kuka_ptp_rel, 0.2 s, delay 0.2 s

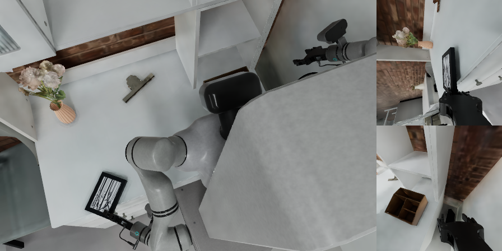R joints -15 84 -35 -109 -97 -107 144, 237 -429 219, 54 20 -82, 36 -93 1, 64. L joints 62 -112 127 44 138 -75 -102, -35 461 25, 67 65 -36, -25 -26 -93, 17. Camera -211 203 1203, 32 -12 -94, -35 -94 0

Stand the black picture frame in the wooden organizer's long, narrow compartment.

L: PTP_REL {A1 7.61, A2 5.44, A3 0.56, A4 12.89, A5 -0.02, A6 3.17, A7 1.91}
L: GRIP(0.0)
